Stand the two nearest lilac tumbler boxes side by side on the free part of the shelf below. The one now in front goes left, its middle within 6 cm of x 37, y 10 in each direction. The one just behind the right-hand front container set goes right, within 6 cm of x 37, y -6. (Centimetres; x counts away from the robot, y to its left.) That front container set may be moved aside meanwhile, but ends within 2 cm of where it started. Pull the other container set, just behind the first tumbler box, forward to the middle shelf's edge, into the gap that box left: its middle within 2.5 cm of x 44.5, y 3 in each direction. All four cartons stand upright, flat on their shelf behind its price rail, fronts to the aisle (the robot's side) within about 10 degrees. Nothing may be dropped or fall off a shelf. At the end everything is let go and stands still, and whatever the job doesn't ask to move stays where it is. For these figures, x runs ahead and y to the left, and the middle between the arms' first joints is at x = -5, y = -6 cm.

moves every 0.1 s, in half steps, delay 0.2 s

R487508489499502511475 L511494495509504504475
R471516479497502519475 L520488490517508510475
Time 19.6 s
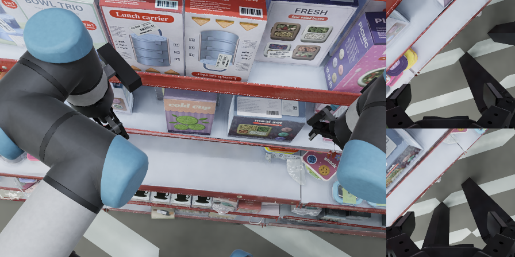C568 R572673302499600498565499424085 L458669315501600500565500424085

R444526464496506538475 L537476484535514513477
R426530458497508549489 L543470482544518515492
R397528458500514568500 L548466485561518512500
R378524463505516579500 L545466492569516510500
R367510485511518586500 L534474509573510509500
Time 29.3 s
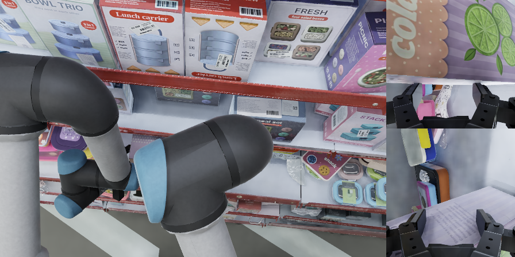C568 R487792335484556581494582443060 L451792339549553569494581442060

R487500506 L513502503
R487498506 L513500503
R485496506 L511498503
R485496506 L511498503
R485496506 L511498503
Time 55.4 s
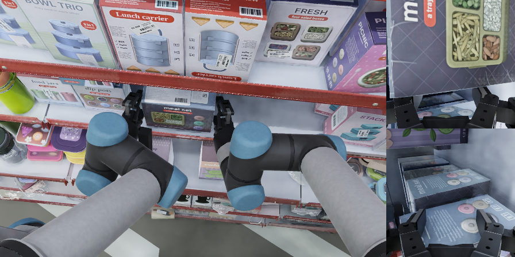C568 R521717349484541590495590457060 L470717353526542587496591458059

R622498483501494504500 L646498489498532486500
R622498485501494504500 L649498490500530485500
R623498487501494502500 L648498488501522487500
R623500487 L648498488499518490500
R622502489501496502500 L648500488500516492500
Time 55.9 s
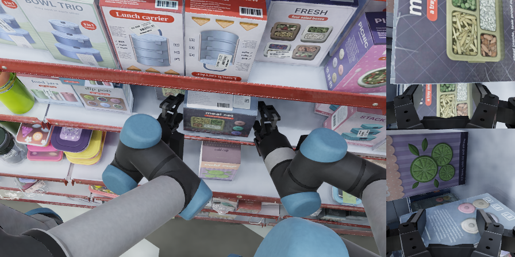C568 R549717346481541589495590458060 L498717351545539580496591458059

R620504490 L644502489500514492500
R592514493501494502500 L616512491500512494500
R563522495 L590520494500508494500
R525526499 L551524498501506496500
R508524500 L535522499
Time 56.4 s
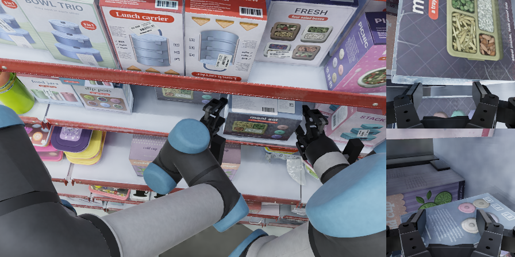C568 R575719344480541589497591458060 L525719349554538575496591458059

R493518498 L518514497
R491514496 L516508498
R489506497 L515500496
R489502497 L515500496
R489500497 L515498496
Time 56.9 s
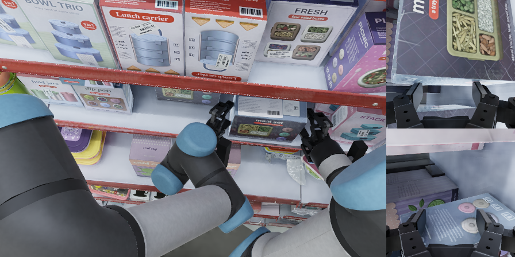C568 R579723344479541589497591458060 L528723349555537575496591458059

R489500497 L513498496
R489500497 L513498496
R489500497 L513498496
R489500497 L513498496
R489500497 L513498496
R493500496 L507498496
R499500496 L503498497
R506498486 L493494490
R514496477 L483492482
R510488445501496504500 L476486451499504498500
R501484421502494506500 L479482425
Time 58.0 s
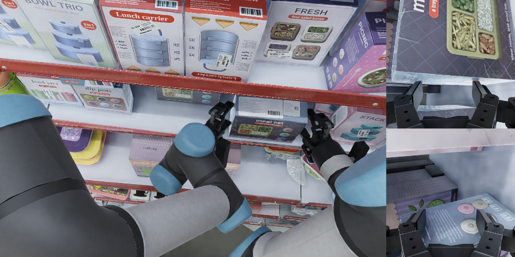C568 R580723343478541589497591458060 L527723348556537575496591458059

R487478402502496506500 L476478407
R482476405 L472476408501502502500
R447466436500504500500 L441468437504500505500
R416460467501508498500 L414460466508496508500
R385454497501512496508 L381452498511492509508
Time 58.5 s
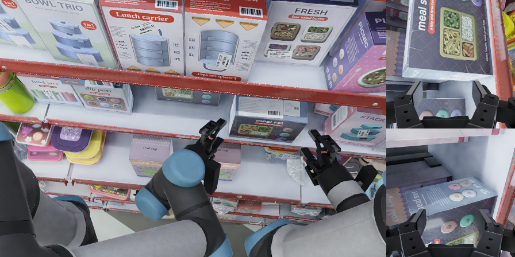C568 R578719326475540588496591458060 L521719332557537574495591458059

R419468502501508496508 L419470502508494506508
R409464509501510496508 L411470510507492509507
R397468518500514494505 L405472516509492510505
R358456527502520491500 L368460526514490513505
R359464539503520487509 L371470538516494514509
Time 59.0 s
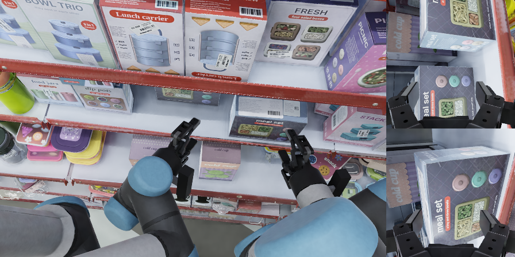C568 R558711324483541590496591458068 L501710331551535578492593464068

R410480527504514491505 L418486525511498509500
R410488533503514489500 L419490531511498509500
R421490545504516491500 L430490540510498507500
R396486566503518487500 L409486562511496511500
R451494584500512492500 L455494577506496507500
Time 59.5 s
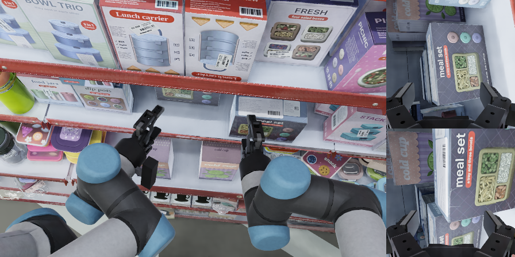C568 R534705332499539592498592461077 L479705338546531584485595473077

R481496597498506494500 L483498590503494503500
R509500585497504497500 L507502577
R507500562 L506502559
R506502529 L503502526
R505502511 L502502514
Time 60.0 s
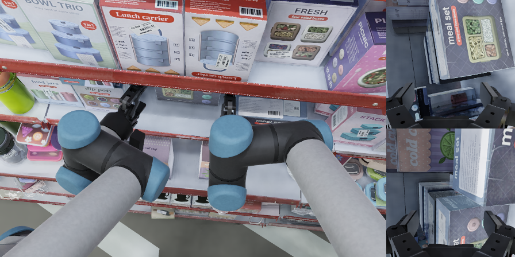C568 R524704350508539592500592461077 L471703354541529586482596477077

hold
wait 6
R500500506505508495500 L502498506507496504500
R499498513507516490500 L503498512513492509500
R495498526520514488500 L506498521525482516500
R493496535528506488500 L508498529534476520500
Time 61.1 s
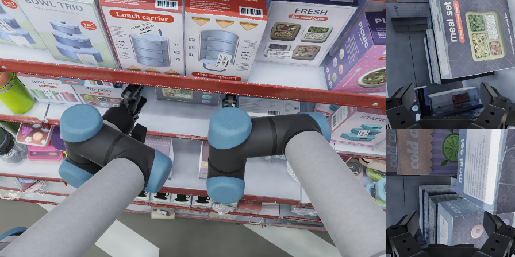C568 R525704353512538592501592462077 L471703357540527588481596479077

R491498542537492490500 L509500533539472520500
R489498544535486490500 L510500535537472521500
R492500548528478494500 L509502539527478515500
R494500554520478497500 L508502545520484511500
R497502551510484499500 L510504545508492506500
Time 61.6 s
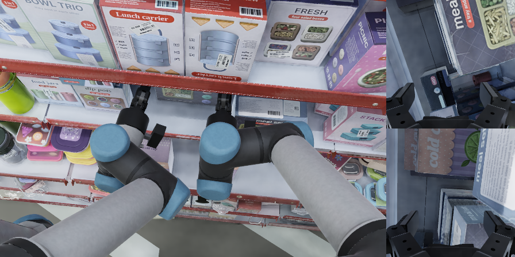C568 R524703361513515598508598484077 L473702365519507598470595499077

R496504547504494499500 L514502542
R494502531 L518502526
R492502517 L518502514
R488500503 L515502500
R486500502 L514500498
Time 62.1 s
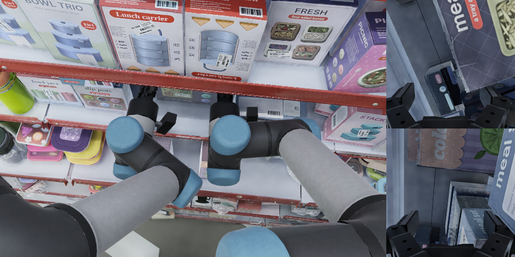C568 R523703371505509599511599491077 L476702373514502599466594503077

R487496499 L512494497
R489490499 L511490495
R489488497 L511486495
R487486497 L511486495
R487488497 L510490497
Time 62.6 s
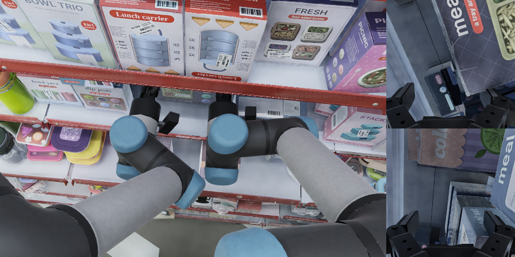C568 R523702371506509599511599490077 L477702373513502599465594502077

R487490499 L510492497
R490494501 L512494499
R488494501 L512494499
R488494501 L512494499
R487496499 L510494499
R489496499 L510494499
R489496499 L512494499
R488494501 L512494499
R488494501 L512494499
R488496501 L510494499
R489496499 L510494499
R489496499 L512494499
R486496487 L508494485
R484496473 L507494473
R481496445 L504494447501504498500
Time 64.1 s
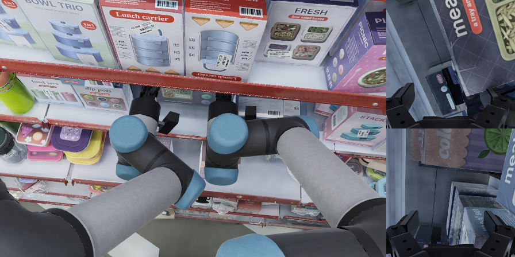C568 R523701370506509599511599490077 L476701373512503599465594502077

R478496427501500502500 L504494431501506498500
R476496415 L500494417501506498500
R475494418 L500494419501506498500
R477498434 L505498434
R480502451 L507504450
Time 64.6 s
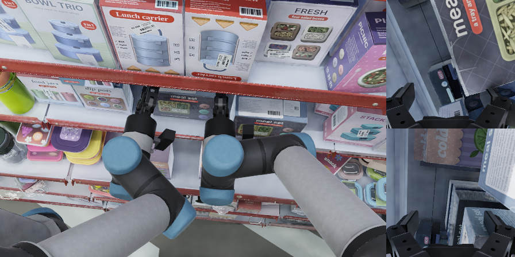C568 R521702357507510599510599489077 L475701360514503599465594502077

R484504473 L509506473
R486502485 L510504485
R486500495 L511498495
R487498497 L512498497
R487498497 L512498497
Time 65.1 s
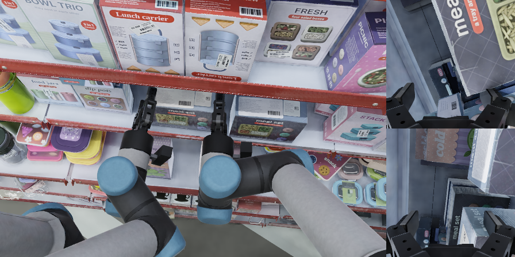C568 R520703349508509599510599490077 L473702352514502599465594503077

R487498497 L512498499
R487498497 L512498499
R487498497 L512496499
R487498499 L512496499
R487498499 L512496499
R491498498 L508496498
R498496499 L504496499
R507496494 L493496496
R514496490 L483496492
R512496468502502499500 L480496472494502500500
R507496450 L482498457485502500500
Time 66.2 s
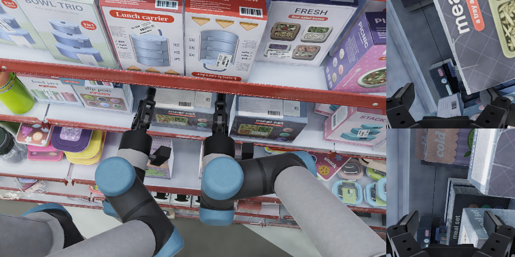C568 R521702348507509599510599490077 L472702351515502599466594503077

R500496442497500503500 L484498448472506497500
R500496446491496505500 L485500452465510495500
R498494457482490509506 L489498460459516488506
R499496461478488512506 L492498465458520483506
R499496467475486515508 L491496469458522476506
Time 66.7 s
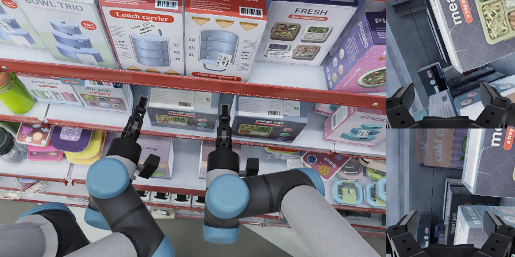C568 R522702337506513599509599487077 L468702343520519596467594489077

R497496468475486515500 L491498469462522475500
R500496477480488512500 L491498475471518479500
R500496484486492510500 L493498481479512485500
R498496494493496506500 L497498490490506493500
R499496498 L499500496495502497500
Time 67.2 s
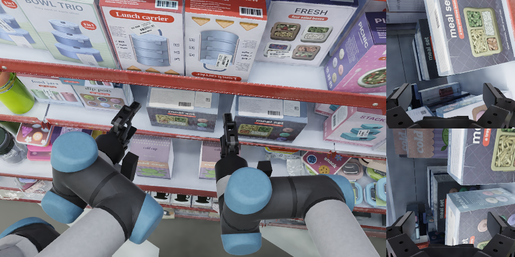C568 R522702330494531595501595469085 L467701336539540583478592466084

hold
hold
hold
hold
hold
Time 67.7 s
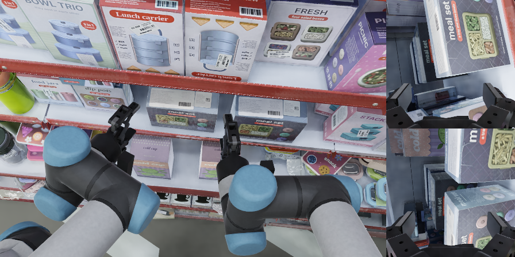C568 R522702329492533594500594467085 L467701335541542581479591464084

hold
hold
hold
hold
hold
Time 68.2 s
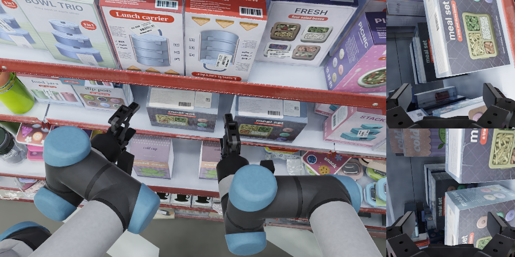C568 R522702330492533594500594467085 L467701335541542581479591464084

hold
hold
hold
hold
hold
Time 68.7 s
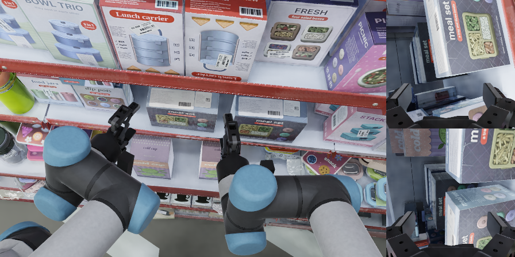C568 R522701330492533594500595467085 L467701335541542581479591464084

done
